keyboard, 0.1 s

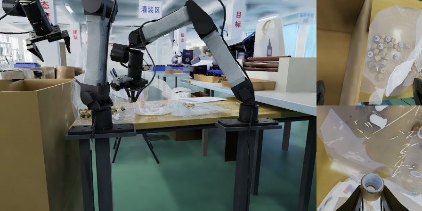R -108 143 917, -12 97 21, -72 -23 65, 21. L -387 -37 843, 8 81 58, 90 -30 31, 97. Camera 220, 0 19 98, 100 0 0

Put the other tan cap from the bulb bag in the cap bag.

R> a20 f2 k3 e8 j2 x6
